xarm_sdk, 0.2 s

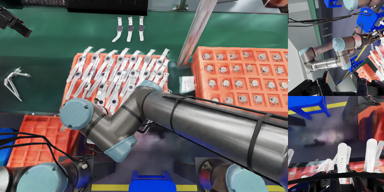R 233 152 69, 20 -3 -98, 14 99 0, 21. L 342 288 466, -50 -80 -33, 48 6 -88, 59. Camera 75 -5 710, 39 1 -92, 1 -100 -1
right.set_servo_cartesian([233.3, 151.6, 69.3, 179.9, 11.7, 171.9])
right.set_gripper_position(206)
left.set_servo_cartesian([342.4, 287.9, 466.0, -110.4, 20.9, 140.4])
left.set_gripper_position(569)

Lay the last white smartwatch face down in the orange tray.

right.set_servo_cartesian([233.1, 151.6, 71.7, 179.9, 12.2, 171.9])
right.set_gripper_position(352)
left.set_gripper_position(566)
